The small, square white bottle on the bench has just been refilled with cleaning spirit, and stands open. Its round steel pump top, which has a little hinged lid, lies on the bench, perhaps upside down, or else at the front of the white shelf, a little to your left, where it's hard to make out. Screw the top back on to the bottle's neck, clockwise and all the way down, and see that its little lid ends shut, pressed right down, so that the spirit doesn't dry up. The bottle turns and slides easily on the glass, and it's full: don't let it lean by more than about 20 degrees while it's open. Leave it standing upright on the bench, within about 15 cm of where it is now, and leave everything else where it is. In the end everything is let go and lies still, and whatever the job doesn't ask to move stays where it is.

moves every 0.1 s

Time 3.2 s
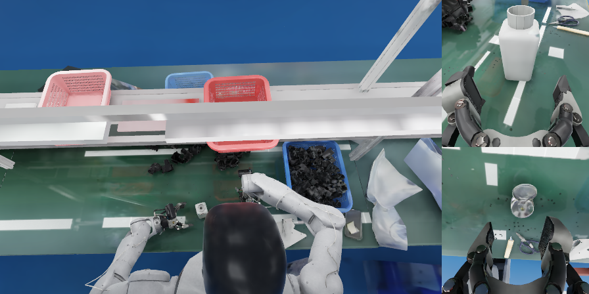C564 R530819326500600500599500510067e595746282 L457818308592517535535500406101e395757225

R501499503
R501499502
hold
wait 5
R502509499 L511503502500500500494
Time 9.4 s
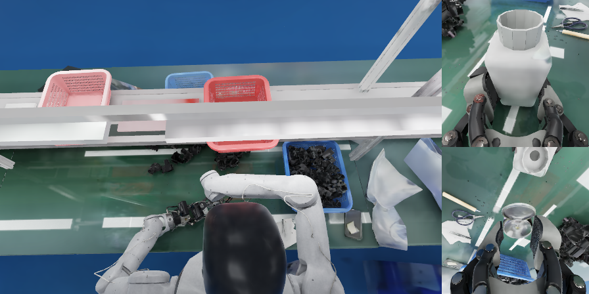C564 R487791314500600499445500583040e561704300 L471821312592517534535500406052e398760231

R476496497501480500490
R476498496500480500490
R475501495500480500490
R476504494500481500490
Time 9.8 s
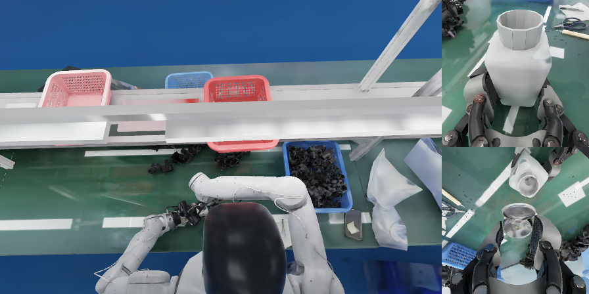C564 R479790313500600500425500566040e554705300 L471821312592517534535500406052e398760231

R478505494500483500490
R485504495499489500490
R492504500501491499490
R496503506503490499490
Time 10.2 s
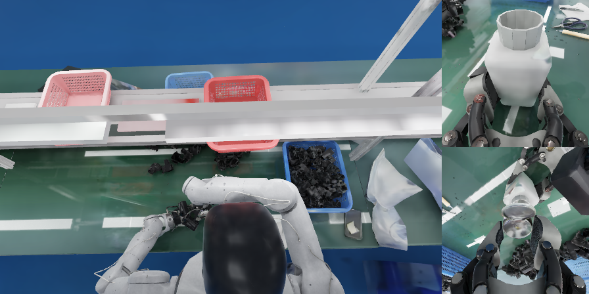C564 R472794310498600497413500549039e544699297 L471821312592517534535500406052e398760231

R497503505503491498490
R497503505503493498490
R497502504502493499490
R499503503501496499490
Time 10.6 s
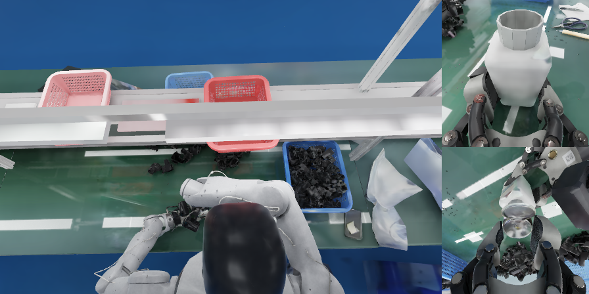C564 R470796310499600499408500540039e538694294 L471821312592517534535500406052e398760231

R501504504
R501505503
R500504501
hold
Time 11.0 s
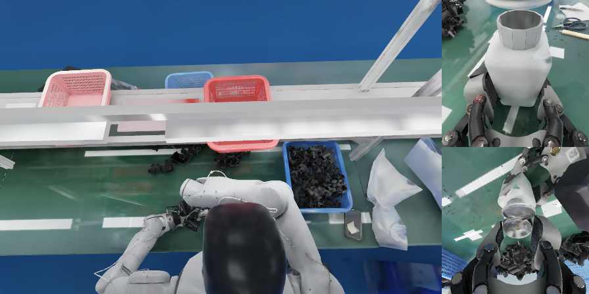C564 R470797311500600500408500540039e537695294 L471821312592517534535500406052e398760231

hold
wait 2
R502504500500500500504
R503509499
R503510499
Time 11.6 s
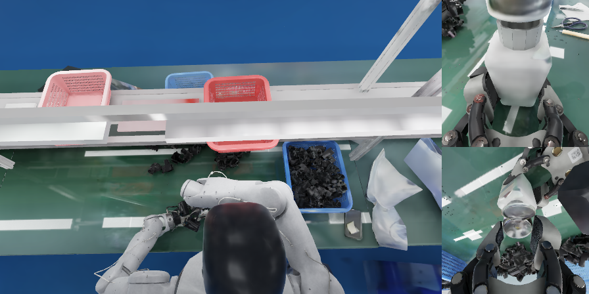C564 R471799311500600500408500539040e537696294 L471821312592517534535500406052e398760231

R502508499
R501506500
R500506500
R500505500
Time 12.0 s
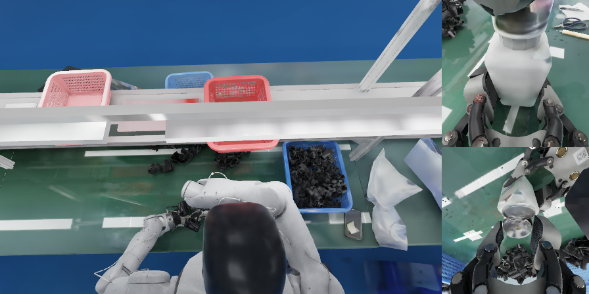C564 R471802311500600500408500540040e537698294 L471821312592517534535500406052e398760231

R500505500
R500504500500509500500
R500503500500517500500e496496498
R500501501501519500500
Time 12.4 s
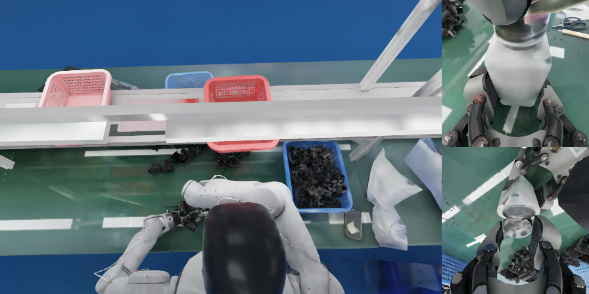C564 R471803310500600499416500554040e536698294 L471821312592518534535500406052e398760231

R500501501501519500500
R501501500501519500500
R501502500500519500500e507512505
R501502500500519499500e510517507
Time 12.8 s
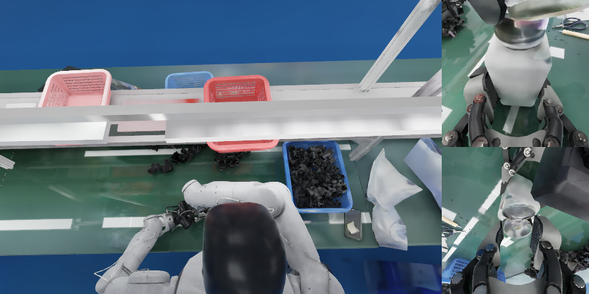C564 R471803311500600501435500576040e536699294 L471821312592517535535500406052e398760231

R500502499499520500500
R500502500500520500500
R500501500500519500500e509515504
R500501500500519500500e511518505
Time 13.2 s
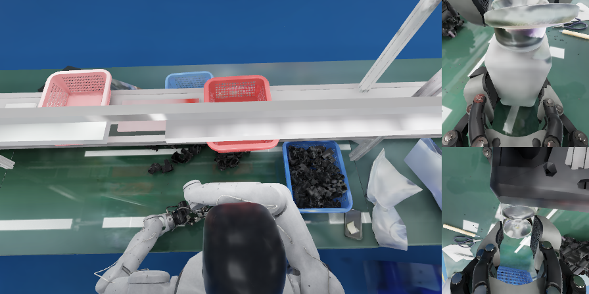C564 R471804311501600501459499591040e538703296 L471821312592517535535500406052e398760231

R500502500499521501500
R500501500499520501500
R500502500499519501500
R500502500500528500500e508517503
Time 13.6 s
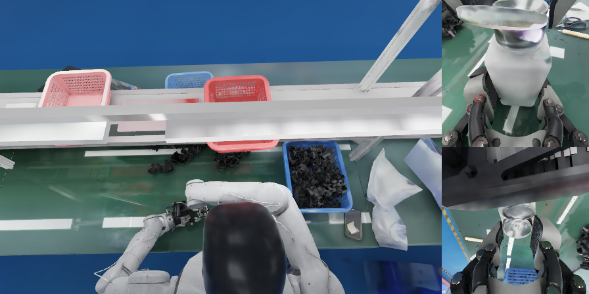C564 R471804311500600501490499599040e540707297 L471821312592517535535500406052e398760231

R500501500500537500500e509521503
R500501500499540501500
R500501500499539501500
R500501500500539501500
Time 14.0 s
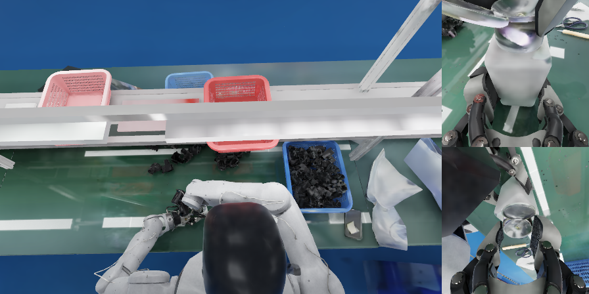C564 R471804310500600500546499589040e543714297 L471821312592517535535501406052e398760231

R500502501500539501500
R500502501500539501500
R500501501499539500500e507521499
R501501500499539500500e501501500
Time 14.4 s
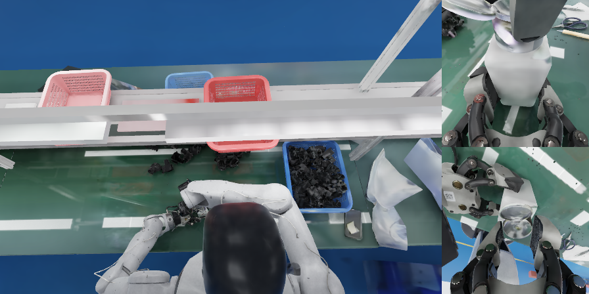C564 R470804311500600500587500549040e544717297 L471821312592517534535501406052e398760231

R500502500499540501500
R503500501501523499500
R504500501502514498500e486467497
R504500500502507498504e491482498
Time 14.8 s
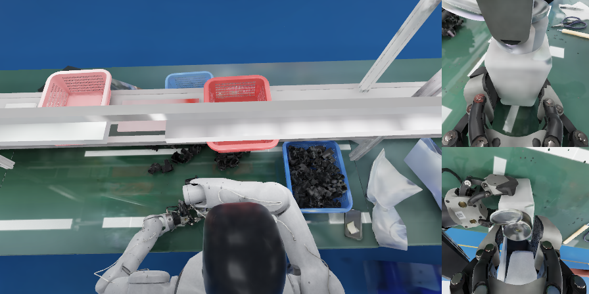C564 R470805311499600500597501523041e541709297 L471821311592517534535500406052e398760231

R503500499
R502500499
R502500499
R502500499
R502500499
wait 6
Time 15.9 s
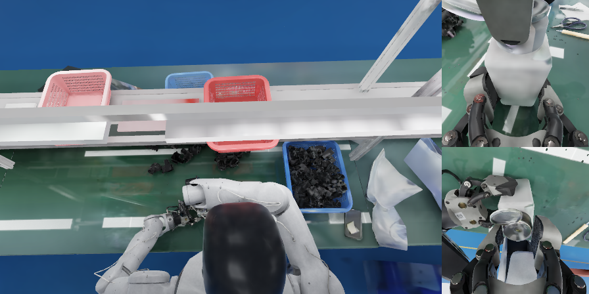C564 R470805311499600501597501523041e541707297 L471821312592517534535500406052e398760231

R502500499499499499514
R502500499499499499510
R501499500500500499506
R499498502
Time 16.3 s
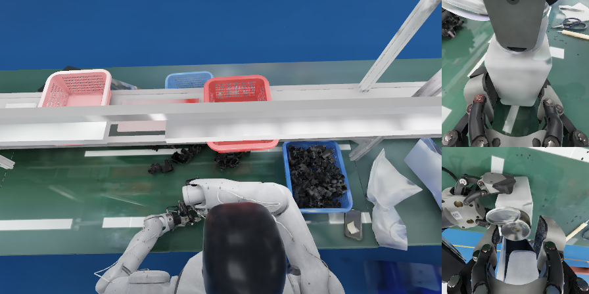C564 R471805310500600500597500523051e540707297 L471821312592517534535500406052e398760231

R499498502
R499499502
R493500509499492503500
R487502517498484505500
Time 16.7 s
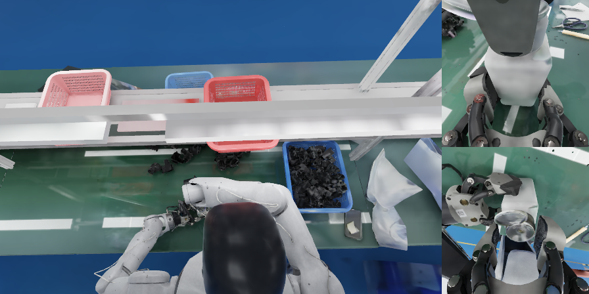C564 R469805312497600497595504532051e538707296 L471821312592517535535500406052e398760231

R488503525499482505500
R487504526498482505500
R491506525498483505500
R494510522498484505500e490527495
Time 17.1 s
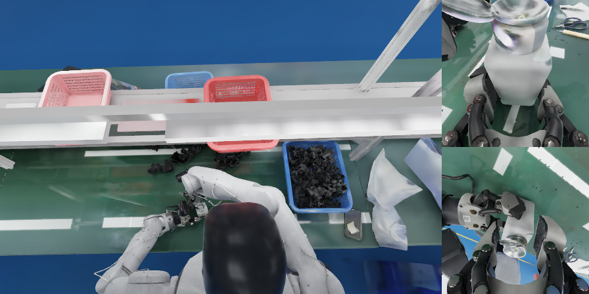C564 R464806323490599494582512556051e533709293 L471821312592517535535501406052e398760231

R500511515497485504500e497527497
R503511507496488504500
R505505501497494502500
R506499498
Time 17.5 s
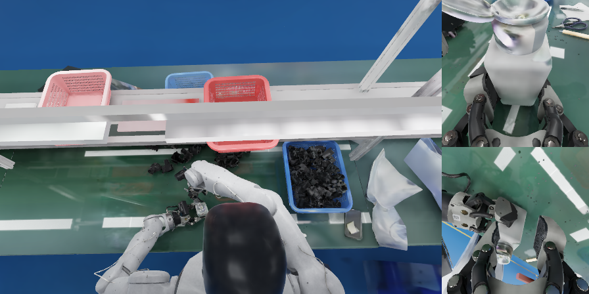C564 R465808326487599489572517567051e533714293 L471821312592517535535501406052e398760231

R506493496
R505487498e515494507
R506486498e517495507
R505486495
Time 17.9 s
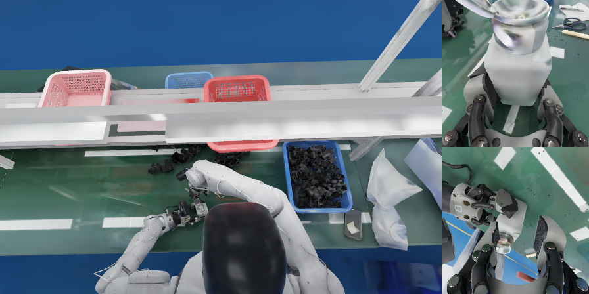C564 R467804324488599489572517567051e538712296 L471821312592517535535501406052e398760231

R508488493
R509489493
R511493491
R512495490
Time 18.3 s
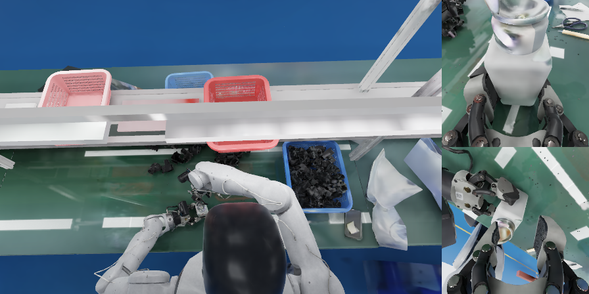C564 R470800321488599488572517567051e543708298 L471821312592517534535500406052e398760231

R513498489e522500505
R512500490e520503504
R508502490
R506505491
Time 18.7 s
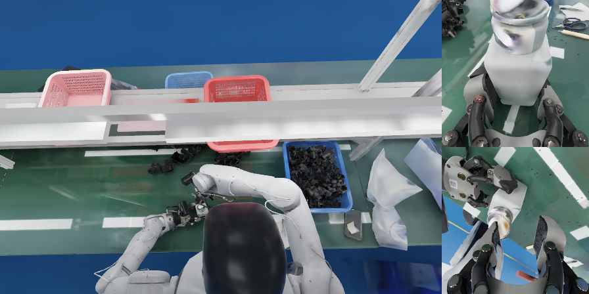C564 R474799318488599489572517567051e550707299 L471821312592517534535500406052e398760231

R505505493
R506505493
R505504494
R504505496
